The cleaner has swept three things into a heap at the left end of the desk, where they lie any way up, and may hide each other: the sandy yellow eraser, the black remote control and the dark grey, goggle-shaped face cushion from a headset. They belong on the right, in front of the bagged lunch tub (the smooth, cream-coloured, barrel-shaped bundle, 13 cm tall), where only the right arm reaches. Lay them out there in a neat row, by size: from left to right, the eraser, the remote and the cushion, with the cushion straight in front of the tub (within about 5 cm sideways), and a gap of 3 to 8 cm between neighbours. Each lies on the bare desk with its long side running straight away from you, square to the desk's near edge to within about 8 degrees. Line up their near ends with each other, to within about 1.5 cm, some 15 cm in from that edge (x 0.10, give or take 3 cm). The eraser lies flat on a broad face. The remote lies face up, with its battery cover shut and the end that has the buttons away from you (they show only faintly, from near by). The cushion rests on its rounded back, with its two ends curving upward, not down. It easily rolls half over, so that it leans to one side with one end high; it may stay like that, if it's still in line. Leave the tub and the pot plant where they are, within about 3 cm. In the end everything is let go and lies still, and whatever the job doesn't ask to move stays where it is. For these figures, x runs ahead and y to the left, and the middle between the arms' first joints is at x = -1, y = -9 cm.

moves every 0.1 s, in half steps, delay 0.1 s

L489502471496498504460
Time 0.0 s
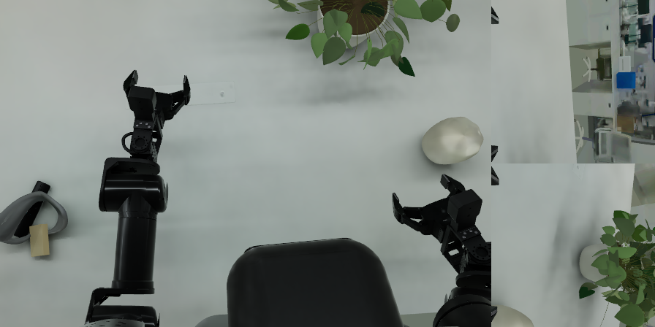C580 R587751284470555578594502534108e587693160 L450754349510529595599502489107e445719210

L479502443492494510460
L473504431491492512460
L477502433492494510469e451486440
L475504433492494510482e443482441
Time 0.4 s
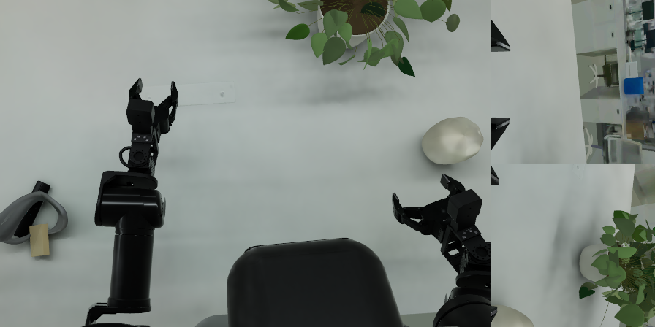C580 R587751284470555578594502534108e587693160 L445754338502534594600507495058e442718201

L479504431491496512491
L483508429490496510500
L477504429490494510500
L473502431492494510500
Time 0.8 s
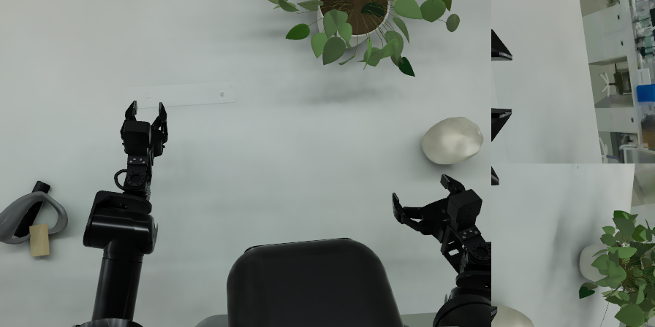C580 R587751284470555578594502534108e587693160 L441755324496541591599514498049e435714190

L475504431492494510500e475474445
L473504431489492512500e475472447
L477504431489494512500
L479502431492494510500
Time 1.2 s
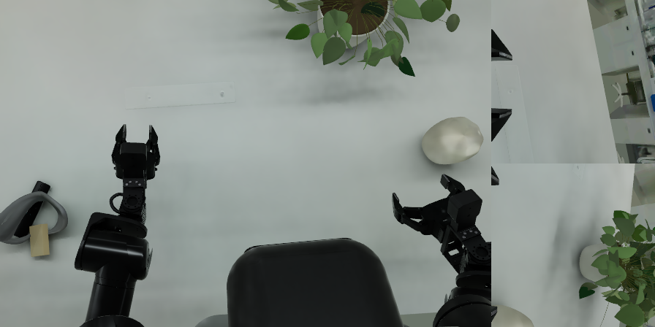C580 R587751284470555578594502534108e587693160 L436755311488546588598522502049e432709179

L475504431492494510500
L475504431490494510500
L473504431489494512500
L475502431491494512500
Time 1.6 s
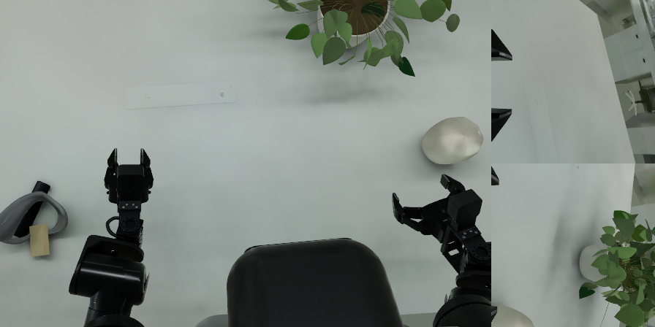C580 R587751284470555578594502534108e587693160 L431756297481550584596529505049e431704168

L475504429490494510500
L475504429490494510500
L475502431491494512500
L475504431490494510500
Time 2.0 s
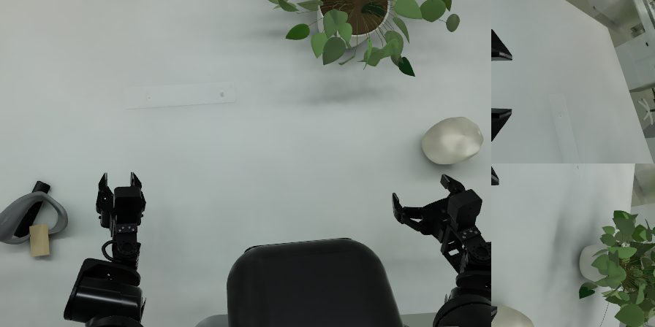C580 R587751284470555578594502534108e587693160 L425757283473553580593536507049e431696159

L477502431490492510500
L475502431491492512500
L477504431492494510500
L475504429490494510500
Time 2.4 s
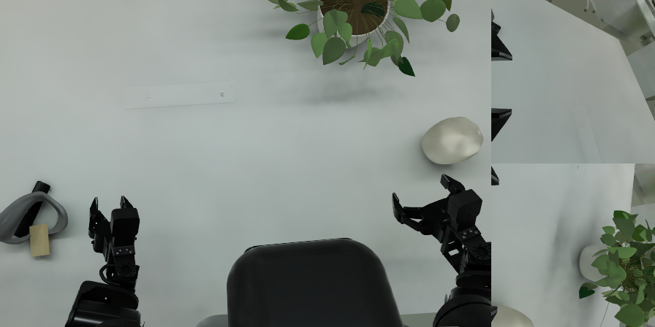C580 R587751284470555578594502534108e587693160 L421757270465556575590543509049e432689151

L475502429490492510500
L477502431490492510500
L477502431492494510500
L475502431492494510500
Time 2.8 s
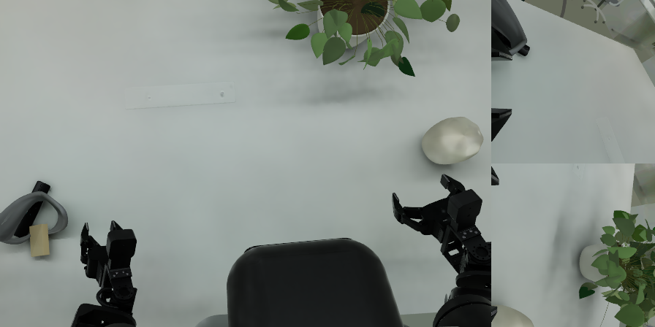C580 R587751284470555578594502534108e587693160 L416757258458558570586550510049e433681145

L477504435490492510500
L481502445492494508500e495464484
L486500457494496506500e488466489
L491500476
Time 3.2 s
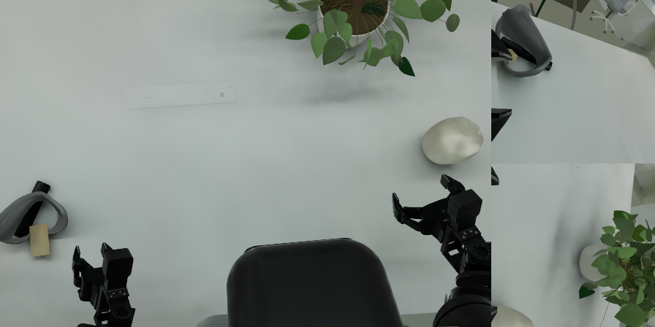C580 R587751284470555578594502534108e587693160 L412758245451559564582556511049e434673141

L493502480
L491500480498498504500
L491504476496498504500
L495502480498498502500
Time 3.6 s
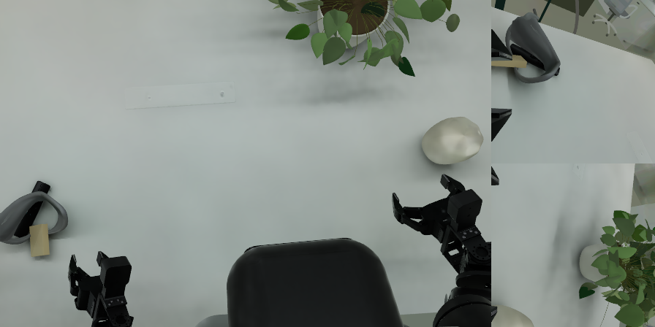C580 R587751284470555578594502534108e587693160 L410758242450559563581557511049e433670140

L495500482498498502500e490486500
L493500484496498502500e486488499
L495500486496500502500
L495500486
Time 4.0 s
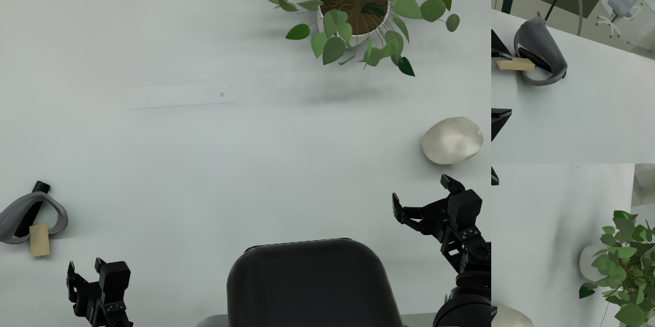C580 R587751284470555578594502534108e587693160 L409758238448560561581558511049e432668140

L496500492
L498500496
hold
hold
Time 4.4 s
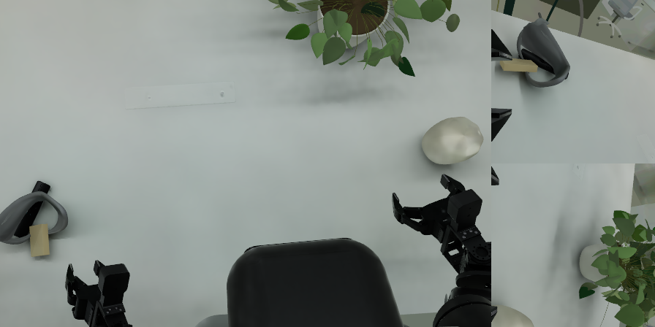C580 R587751284470555578594502534108e587693160 L409758237448560561580559511049e433668139

L488506501502484494540
L478510507505470486540
L471508517507466484532
L471506521507468484514e515546515
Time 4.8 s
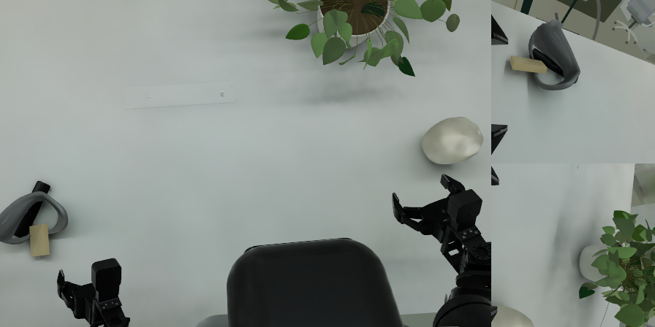C580 R587751284470555578594502534108e587693160 L406760237444563554582553523083e437672140

L471506521507466484500e505544520
L469506521507468484500
L469506521509468484500
L467506516507466484500
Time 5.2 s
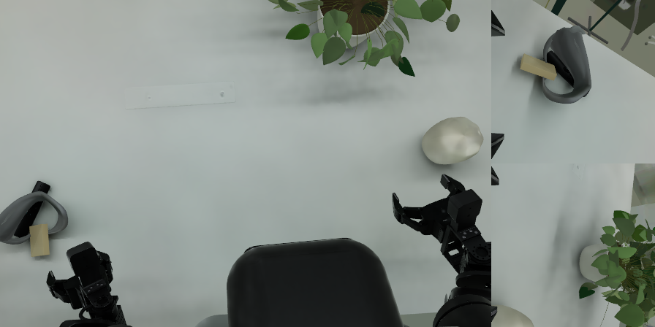C580 R587751284470555578594502534108e587693160 L400763240441570541579539547092e441682144

L469508517507464484500e496544532
L467508518507464484500e482540533
L465510518505468486500
L467508516507468484500
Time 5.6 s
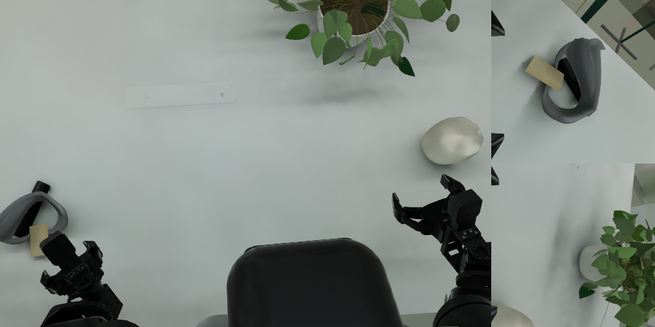C580 R587751284470555578594502534108e587693160 L396765242441576529570529565092e442691149

L469510517507466482500e494538538
L467510514507464484500e480532537
L465508516507468486500
L469510517505468484500
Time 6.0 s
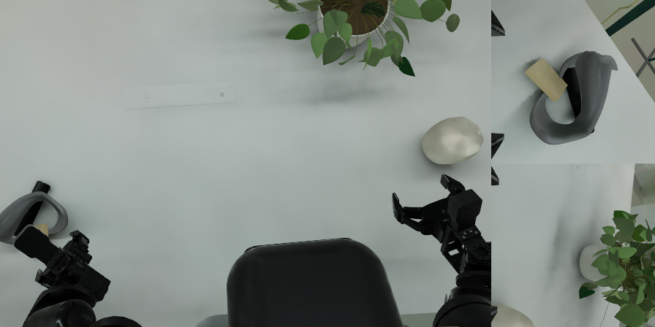C580 R587751284470555578594502534108e587693160 L390768244446582518555518582092e442699157

L469510515505466484500
L469510517507464482500e470518537
L471512517507464482500e461510530
L467512512505468486500
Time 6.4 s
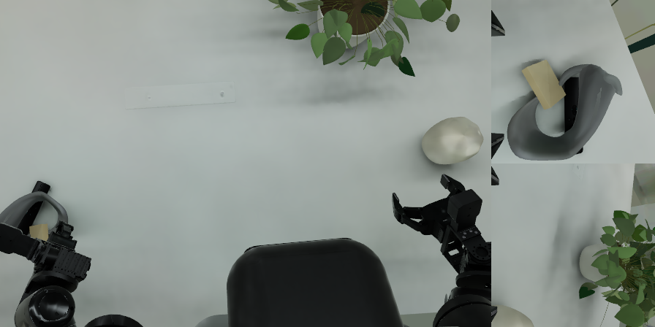C580 R587751284470555578594502534108e587693160 L384770247455589507531508595092e440706167

L473514515505468482500
L471512515505466482500
L473510515507468484500e471506531
L479508513507472486500e465498518
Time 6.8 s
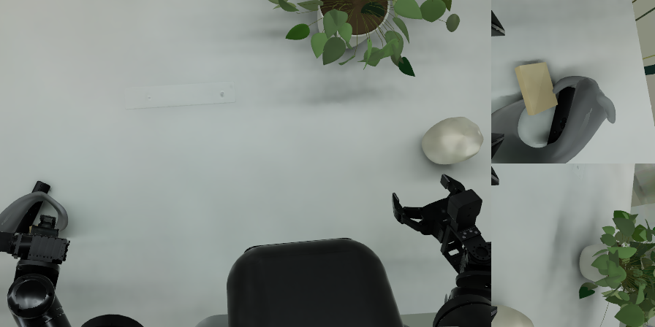C580 R587751284470555578594502534108e587693160 L379773249466594502508501600092e436709174

L482508507500480492500
L492506506500490494500
L492502510502490494500e478494505
L486504505502486494500e474492505
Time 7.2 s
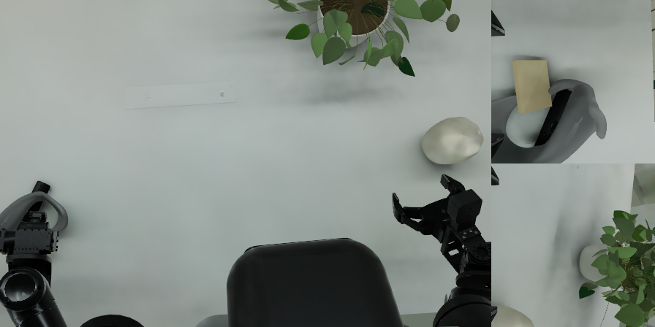C580 R587751284470555578594502534108e587693160 L377774251471596499497500600092e432709177

L486506503500486494500
L490508504500486492500
L490502510502488494500
L492500506502494498500e482492499
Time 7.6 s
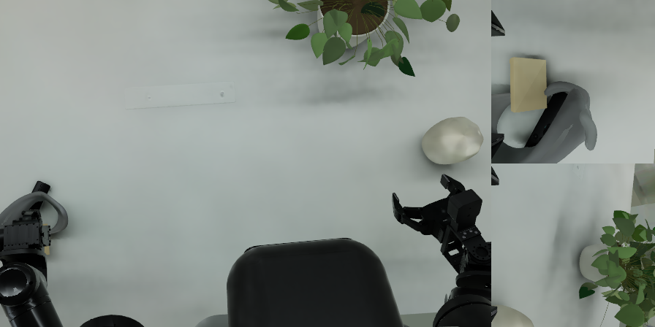C580 R587751284470555578594502534108e587693160 L375776251476597497489500599092e429709178

L496498504e482490493
hold
hold
hold
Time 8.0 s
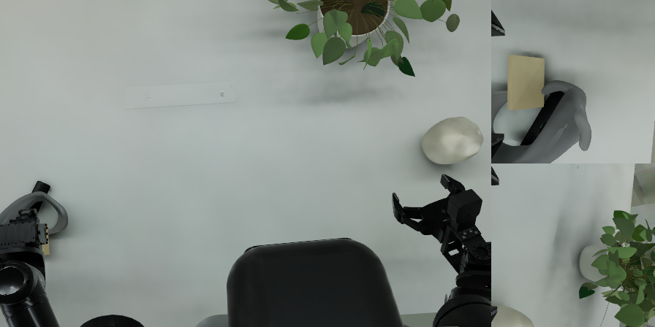C580 R587751284470555578594502534108e587693160 L374775251476597497487499599092e427708179

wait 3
L494526498500500500507
L490548498500500500507
L494540496498500498505
L494532500
L490532502e484496507
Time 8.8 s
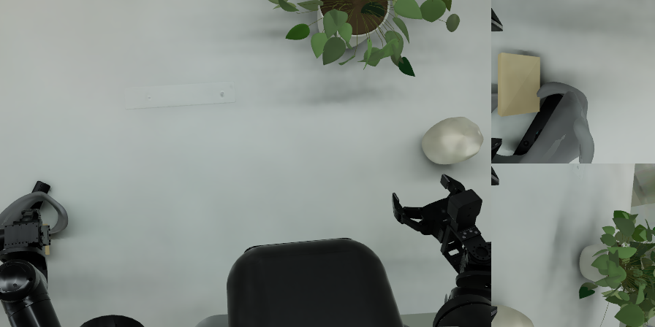C580 R587751284470555578594502534108e587693160 L372783251476597498487499599098e427708180

L494532498e486496507
L494526498
L498518498
L496512502
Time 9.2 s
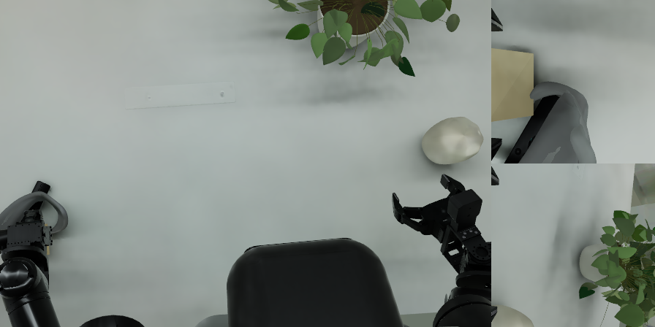C580 R587751284470555578594502534108e587693160 L372789251477597497487500599098e425708181

L494514502
L496514500
L496514500
L496514502
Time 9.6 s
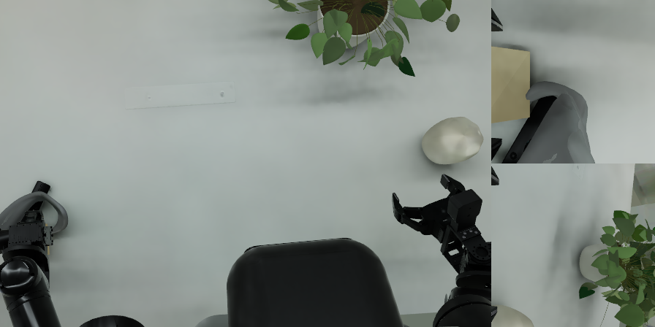C580 R587751284470555578594502534108e587693160 L371791251477597498487499599098e425708182

L496512502
L498506502500500500460
L498502502500500500460
L498500502500500500460
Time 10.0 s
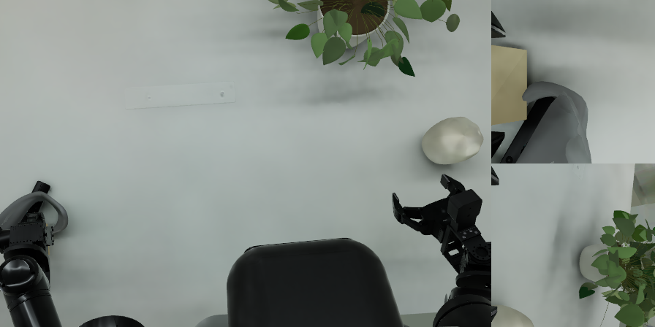C580 R587751284470555578594502534108e587693160 L370793251477597498487499599073e424708183

L500500500500500500460
L500500500500500500460
L500500502500500500460
hold
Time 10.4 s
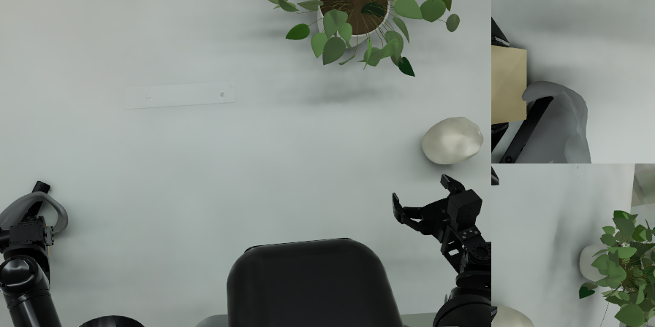C580 R587751284470555578594502534108e587693160 L370793251477597498487499599073e425708182

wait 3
L521482489
L539464480
L531446483
L512434493
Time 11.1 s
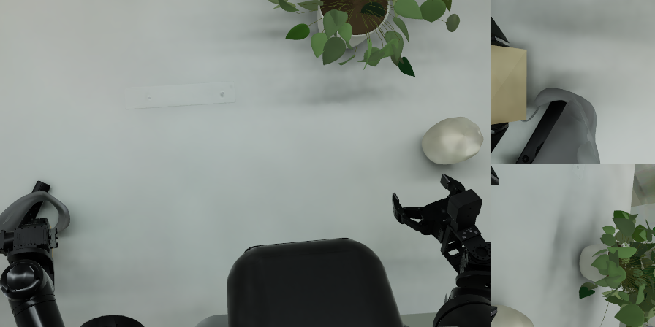C580 R587751284470555578594502534108e587693160 L376786248477597497487500599073e427707178

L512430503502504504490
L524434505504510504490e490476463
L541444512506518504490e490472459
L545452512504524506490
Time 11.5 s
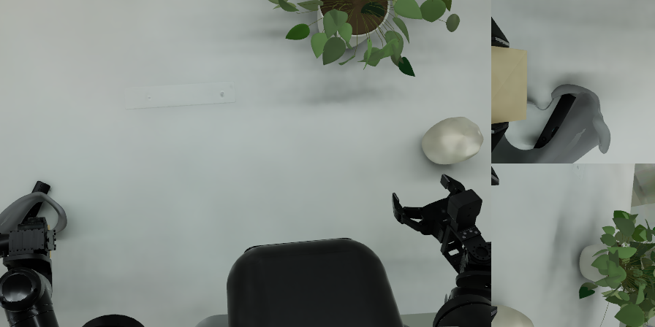C580 R587751284470555578594502534108e587693160 L380773250474597501494497600066e427704172

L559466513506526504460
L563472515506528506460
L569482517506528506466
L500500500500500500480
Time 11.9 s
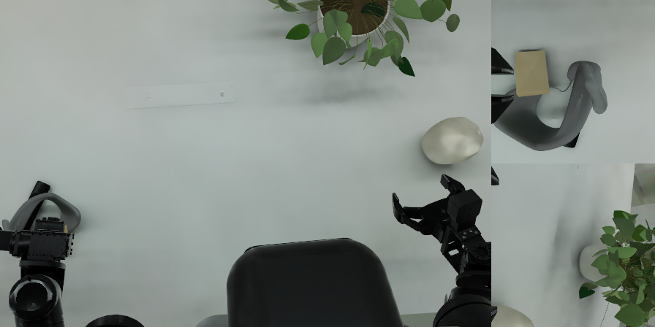C580 R587751284470555578594502534108e587693160 L392766254470595511514493599003e428701167

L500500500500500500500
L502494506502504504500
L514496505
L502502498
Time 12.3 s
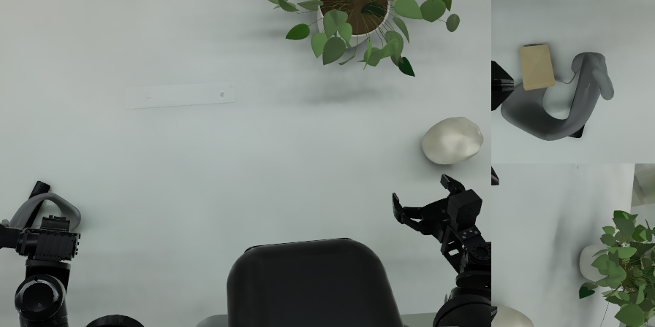C580 R587751284470555578594502534108e587693160 L391766255470595511514493599000e427700165

L502502498
L498506490502516504540
L495512484506532506540
L489512475504536508540
L487512473502536510540
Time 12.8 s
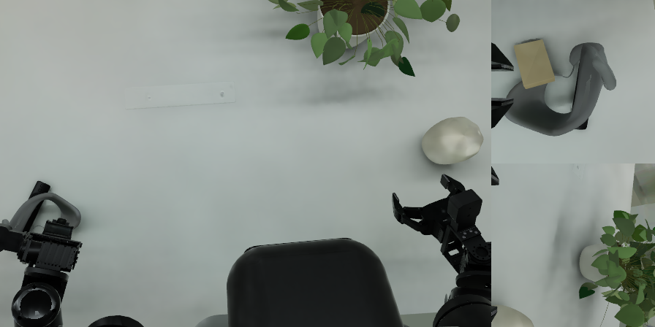C580 R587751284470555578594502534108e587693160 L391768253470593521532490594040e425695161

L487514473502536508540
L487514473504536508529
L485514473504536510514
L489514473502536508500
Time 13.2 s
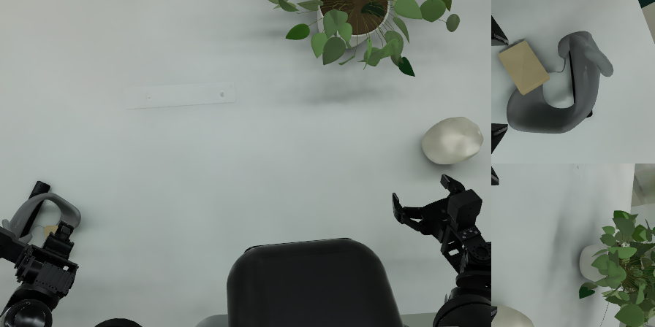C580 R587751284470555578594502534108e587693160 L389770250471590533557489581081e420686156

L489514473502536508500
L487514473504536508500
L489516473504536508500
L487514475502536508500
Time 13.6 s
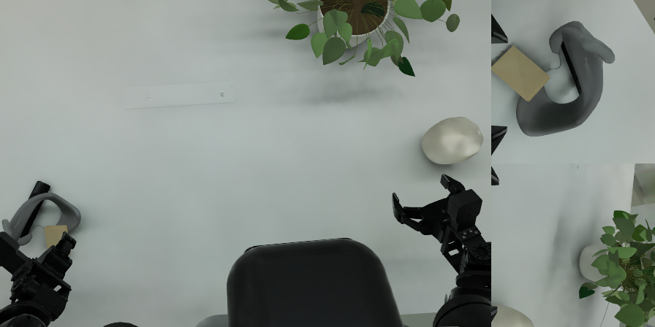C580 R587751284470555578594502534108e587693160 L386773247476586544578490562081e416678153

L491514476502536508500
L491514476504536508500
L493518474504536508500
L491518474504536508500
